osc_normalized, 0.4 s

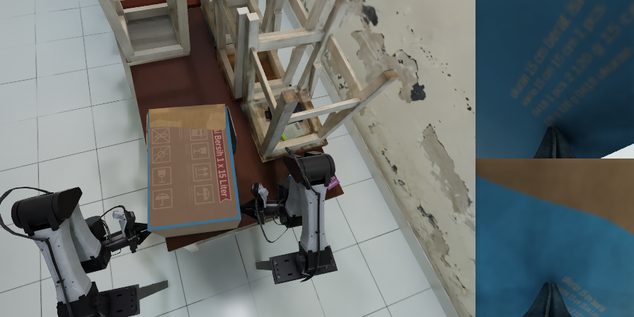R 222 -152 132, 20 94 -27, 77 -32 -55, 0. L 212 165 137, 26 -93 -26, -76 -37 54, 0. Camera 46 -36 1065, 37 -14 -92, -18 -98 7

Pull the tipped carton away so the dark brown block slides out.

[-0.022, -0.007, -0.024, -0.015, -0.001, 0.022, 1.00, -0.018, 0.006, -0.032, 0.024, 0.002, -0.006, 1.00]
